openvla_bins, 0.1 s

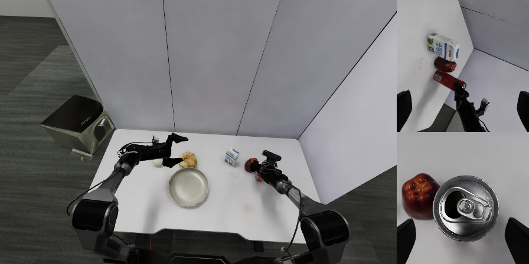R 329 184 920, 27 10 96, 89 36 -29, 84. L -71 78 828, 80 -2 60, 25 -89 -37, 99. Camera 955, 3 -63 -78

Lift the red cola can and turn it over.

129 128 131 128 128 128 193 128 128 128 128 128 128 255
